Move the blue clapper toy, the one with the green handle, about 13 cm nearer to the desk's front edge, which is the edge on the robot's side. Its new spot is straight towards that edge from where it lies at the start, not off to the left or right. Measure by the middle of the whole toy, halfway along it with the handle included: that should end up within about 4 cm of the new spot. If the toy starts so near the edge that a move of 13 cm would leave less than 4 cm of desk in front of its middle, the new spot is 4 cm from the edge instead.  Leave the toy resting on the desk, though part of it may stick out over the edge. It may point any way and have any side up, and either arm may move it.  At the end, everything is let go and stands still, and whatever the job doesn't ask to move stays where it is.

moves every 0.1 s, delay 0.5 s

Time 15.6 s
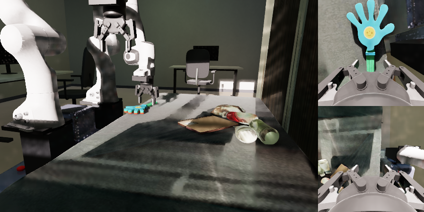C513 R463499443498600501404498528085e351414477 L484568552498600501413498549083e436408577

L493488493497501499500
L492498493
L492501493
L493500493
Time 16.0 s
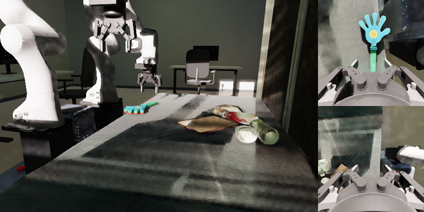C513 R463499443498600501404498528085e351414477 L488551552499600503413498548085e417406585

L495500494
L497499496
L499498498
L501498499
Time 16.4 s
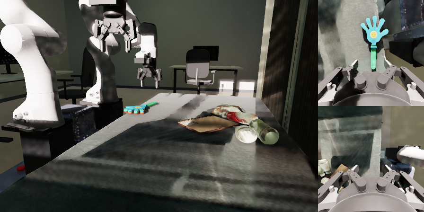C513 R463499443498600501404498528085e351414477 L488546552501600502413500549085e408407589

L501498500
L501498500
hold
hold
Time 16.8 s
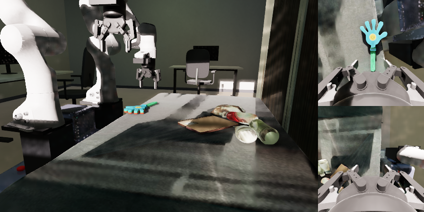C513 R463499443498600501404498528085e351414477 L486546550499600500413499549085e408407589

hold
hold
hold
hold
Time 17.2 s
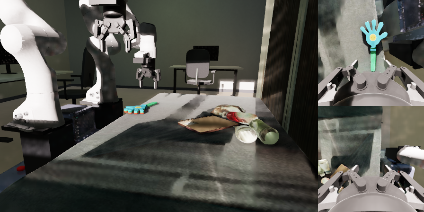C513 R463499443498600501404498528085e351414477 L486546550500600500413500549085e407407589

hold
hold
hold
hold
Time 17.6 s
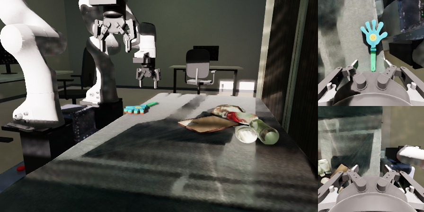C513 R463499443498600501404498528085e351414477 L486546550500600500413500549085e407407590

hold
hold
hold
hold
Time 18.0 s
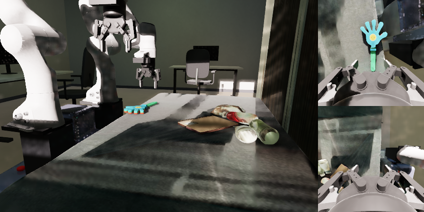C513 R463499443498600501404498528085e351414477 L486546550500600500413500549085e407407590

hold
hold
hold
hold
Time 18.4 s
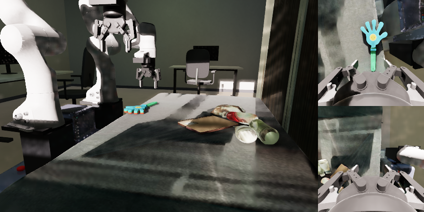C513 R463499443498600501404498528085e351414477 L486546550500600500413500549085e407407590

done
